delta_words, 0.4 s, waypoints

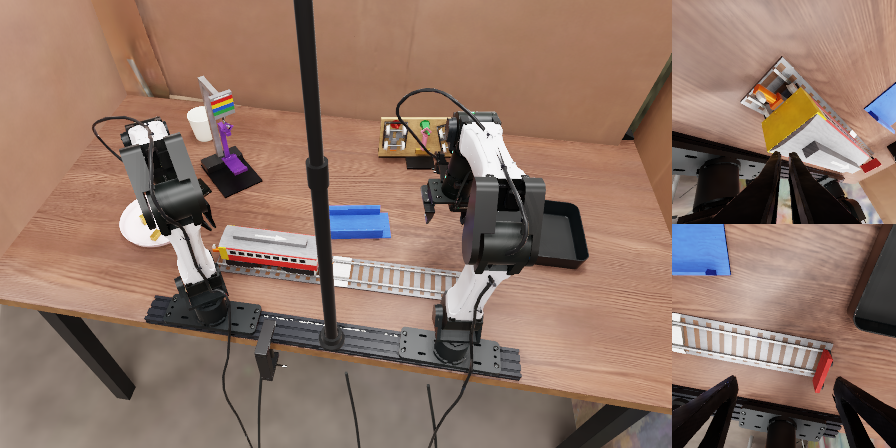R 236 760 678, -4 100 2, 100 4 3, 70. L -280 798 693, 42 90 -8, 75 -29 60, 5. Camera 919, 0 75 66, 100 0 0

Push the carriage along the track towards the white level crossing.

R right 20 up 8 away 4 tipnear 1 cw 6 tipright 2 open 1 L left 1 tipaway 1 close 1
